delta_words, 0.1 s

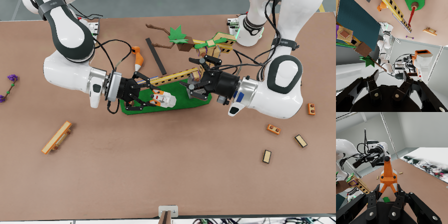R -57 653 296, 93 36 -11, -26 37 -89, 56. L 46 578 356, -91 5 41, -38 27 -89, 79. Camera 1046, -2 94 34, 100 2 0

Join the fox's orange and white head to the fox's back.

R right 0 close 40 L right 5 down 21 near 37 tipaway 4 ccw 4 tipleft 3 close 1
